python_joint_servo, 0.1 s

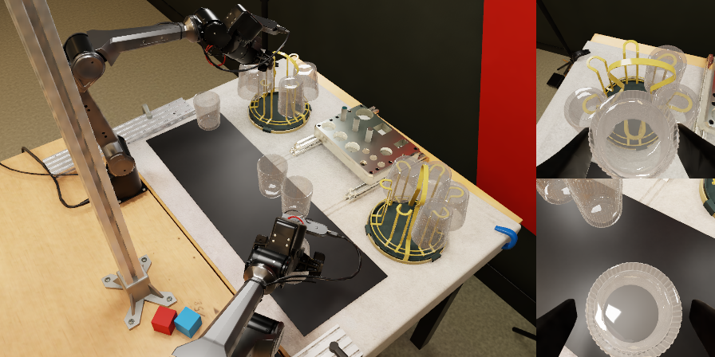R joints 30 39 -12 27 0 -1, 186 -175 79, 56 34 -76, 52 -85 1, 100. L joints -10 82 -72 44 -21 -23, 424 269 249, 67 25 -70, 35 -94 0, 68. Camera -220 -611 969, 41 54 -74, 79 -61 0
right.servo_j([0.530, 0.677, -0.201, 0.473, -0.006, -0.014])
right.gripper.move(0.100)
left.servo_j([-0.167, 1.432, -1.258, 0.772, -0.374, -0.408])
left.gripper.move(0.068)

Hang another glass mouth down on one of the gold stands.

right.servo_j([0.532, 0.692, -0.203, 0.453, -0.013, -0.017])
right.gripper.move(0.058)
left.servo_j([-0.148, 1.493, -1.193, 0.641, -0.345, -0.373])
left.gripper.move(0.027)
